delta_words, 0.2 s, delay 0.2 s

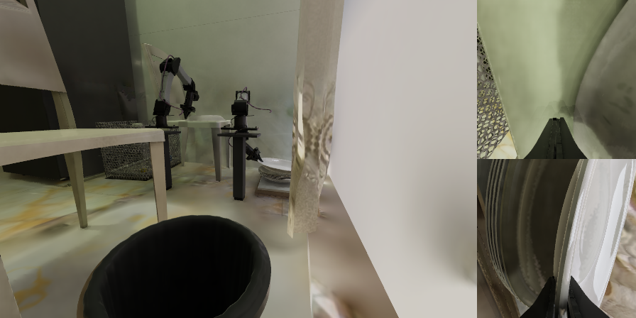R 152 307 1251, 73 63 -24, 62 -77 -15, 7. L -413 17 1520, -26 97 4, 95 26 -18, 0. Camera 456, 0 23 97, 100 0 0

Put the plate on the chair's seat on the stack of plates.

R right 16 down 24 away 6 tipaway 2 ccw 1 tipright 2 close 7 L left 6 down 18 away 3 tipaway 0
